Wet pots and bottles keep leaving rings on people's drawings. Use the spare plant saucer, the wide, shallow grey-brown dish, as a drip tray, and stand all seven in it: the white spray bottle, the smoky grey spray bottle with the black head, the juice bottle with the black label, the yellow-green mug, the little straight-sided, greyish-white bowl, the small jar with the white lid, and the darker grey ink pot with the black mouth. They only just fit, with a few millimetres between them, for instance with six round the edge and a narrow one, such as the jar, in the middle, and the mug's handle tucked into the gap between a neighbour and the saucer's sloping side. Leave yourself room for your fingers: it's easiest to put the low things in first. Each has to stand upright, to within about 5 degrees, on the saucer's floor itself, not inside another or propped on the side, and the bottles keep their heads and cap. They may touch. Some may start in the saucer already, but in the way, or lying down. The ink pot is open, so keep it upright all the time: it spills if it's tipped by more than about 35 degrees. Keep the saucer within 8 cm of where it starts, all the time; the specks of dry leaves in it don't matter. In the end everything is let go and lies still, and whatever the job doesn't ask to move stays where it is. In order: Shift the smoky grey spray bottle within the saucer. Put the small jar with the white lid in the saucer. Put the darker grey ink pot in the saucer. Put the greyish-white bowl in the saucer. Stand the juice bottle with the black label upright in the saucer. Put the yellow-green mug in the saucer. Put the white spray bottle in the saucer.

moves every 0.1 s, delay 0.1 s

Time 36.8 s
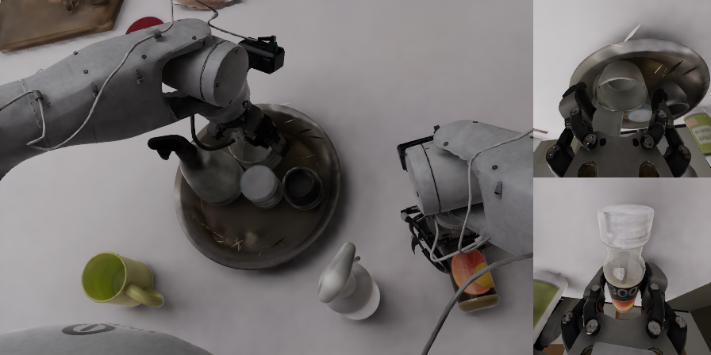C567 R513713292502600491598499522058e563608252 L440704334500600500589500455101e380604295

R500482500 L499482500500501500500
R497468505504498503490 L501467502500505499507
R493459509507497506490 L502457501500508498507
R485456515511495508490 L501447502501512498505e481475503
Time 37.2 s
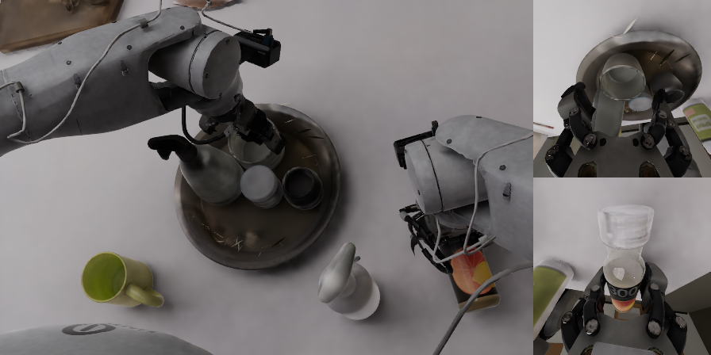C567 R512704292500600494597502524058e564605249 L439695333500600499587500451105e377599296

R479457519513494510490e510493481 L500442501501515498500e481473502
R479469518512494509490e507498484 L496451498501514497500
R483481515510495508490 L489461495502513498500
R485487510508496507490 L487471493501511499500
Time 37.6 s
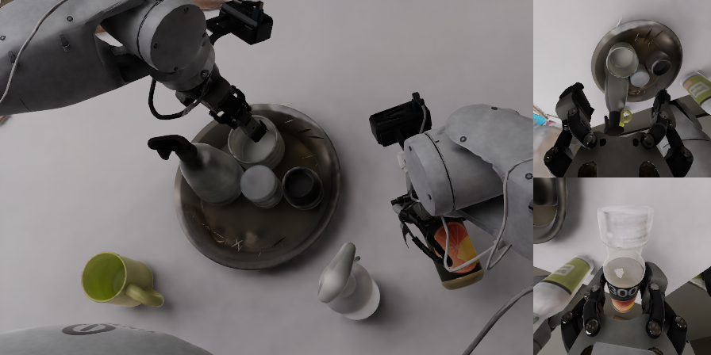C567 R504690299487599509594509534058e568602243 L438675332503600500576498435108e369589297

R483487514510496508490 L483479491501512498500
R477487517512494509490 L477486487501515498500
R476487518513494510490 L472495485501516498500e468485489
R475488518513493510490 L472502484501516498500e470487488
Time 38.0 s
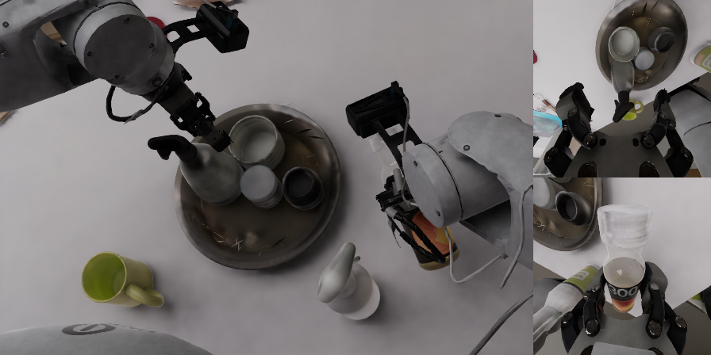C567 R495685305473594523589515543058e569602241 L430668328505600500561497421108e358584294

R476489518512494509490 L470506483501515499500
R475489519512494510490 L472508483501515499500
R474488519513493510490 L473509481500516498500
R476489519513494510490 L474509481500516498500
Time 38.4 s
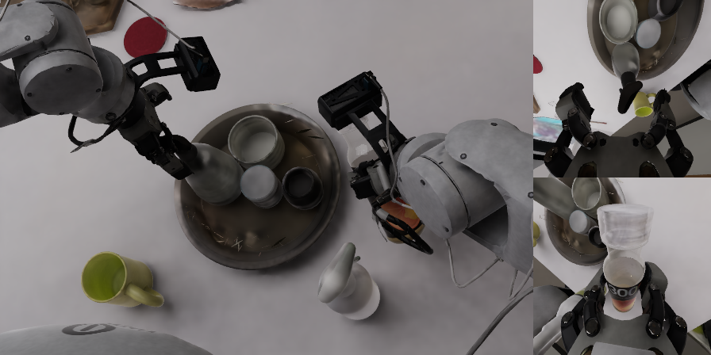C567 R484680312457583536582518555058e569603241 L418670321508600500541497409108e346581288

R474489519513493510490 L474510480500515498500
R475489519512493510490 L476510478500516498500
R475489519512494510490e494514505 L476510477500516499500
R477489519513494509490e494515505 L477510476500515499500
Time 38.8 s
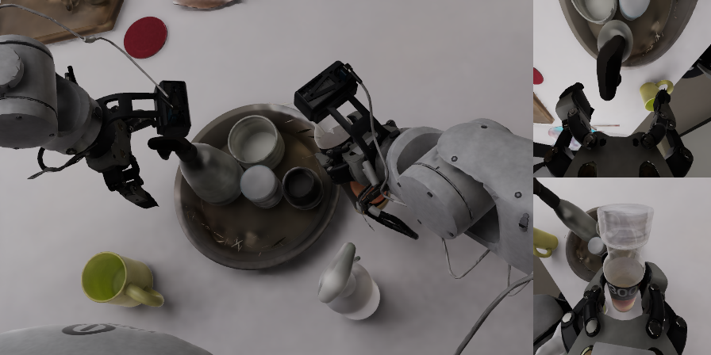C567 R473675320442567545573518566058e567606243 L408674313511599499518497402108e335581281

R477491516512494510490 L479510475500515498500
R480491515512494510490 L480511473500515498500
R483492513513493510490 L480511472500515498500e479509476
R485493513513493510490 L481510471500516498500e480510475
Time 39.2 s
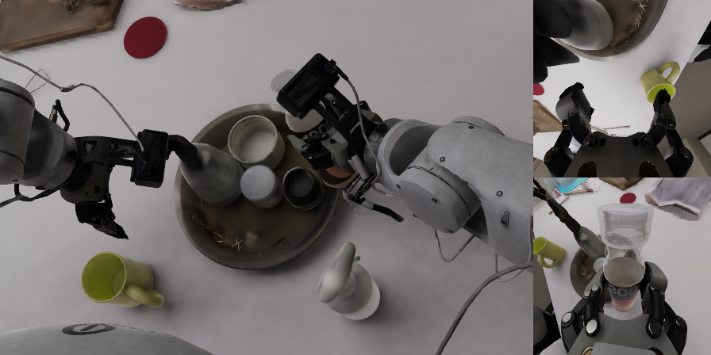C567 R463670327426546550561514578058e564612246 L398679302513599497492498400108e326583272

R488496510512494510490 L484509472500515498500
R489497508512494510490 L485509472500515498500
R492499506511494509490 L486509473499516498500
R494499505511494509490 L487509475499515498500
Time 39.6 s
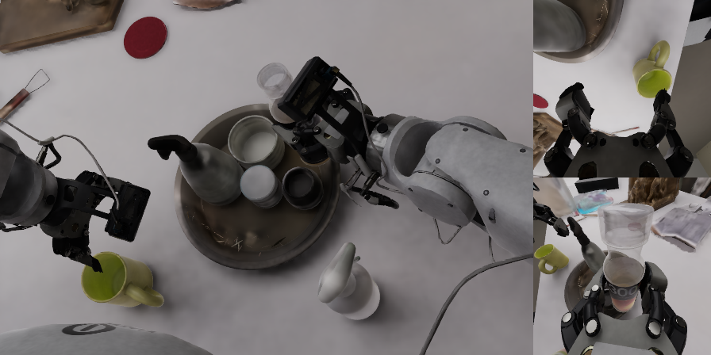C567 R459668330417527549553508584058e561616248 L392682293515599495471500404108e319585263

R495499505511494509490 L488508479500512499500
R496499505509495507490 L489507480499509499500
R498500504505498504490 L495504488499504499500
R497499504502499502490 L495503490
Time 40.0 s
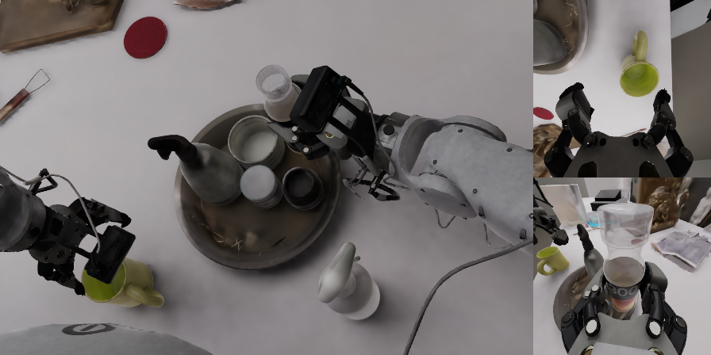C567 R456667332411510545546501589058e557620251 L387685285516598493456500410108e316586256

R496498503502499501490 L494503490
R497497503 L496503491
R499498503 L497502493
R500498502 L497502494
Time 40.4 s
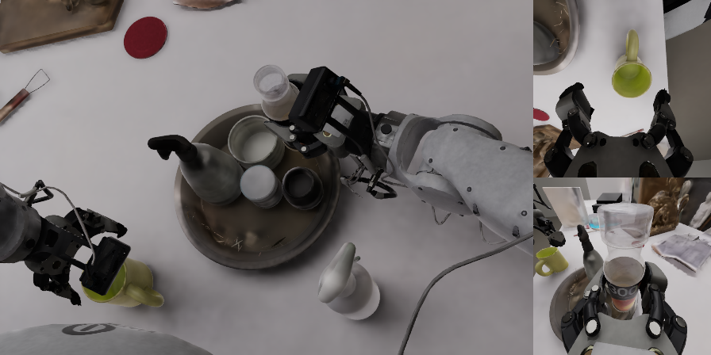C567 R455667332411509544544500590058e556621252 L386686282516598493456500410108e315586253

R500497502 L497502496
R500497502 L498502496
R500497502 L497502495
R500498501 L498501495
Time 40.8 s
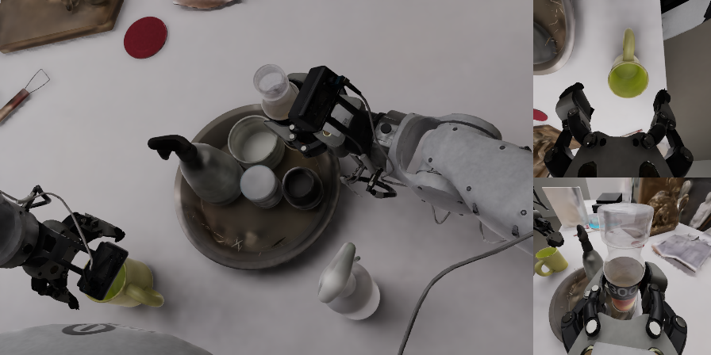C567 R455667332411509544544500590058e556622252 L385687281516598493456500410108e314586252

Re500504497 L498501495
L497502495
L497502495e500496500
L499501497e501496502
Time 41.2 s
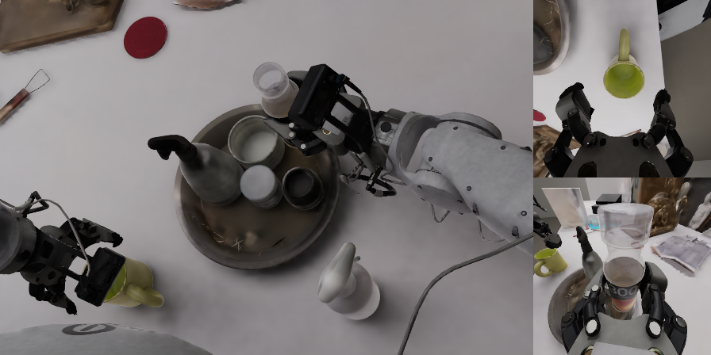C567 R455666333411508545545499589058e556622252 L384687279516598492456500410108e313586250

hold
hold
hold
hold
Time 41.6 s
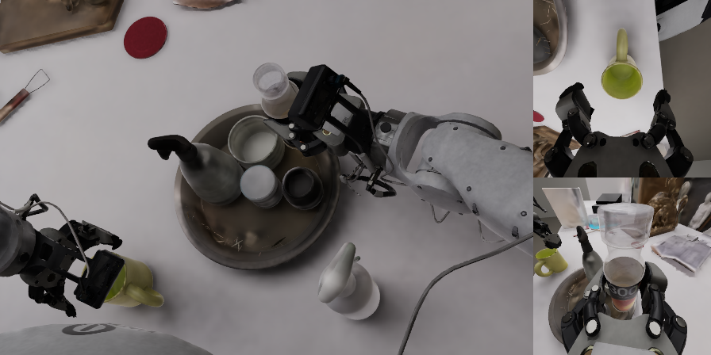C567 R455667333411508545545500589058e556622252 L383687278516598492456500410108e313585251

hold
R499508499 L501508500500501501500
R497517498 L502515499
R494526496 L502520497
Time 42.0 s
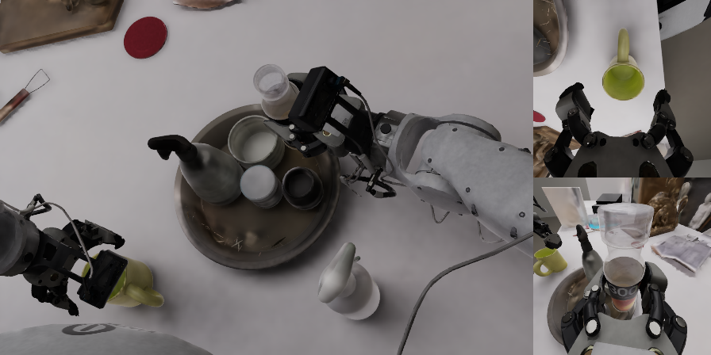C567 R455668333411508545545499590058e555623252 L384689279515599493455500411108e314585252

R493531495 L502521497
R494528495 L501516497
R495524496 L500512497
R496518497 L500507498500500500460
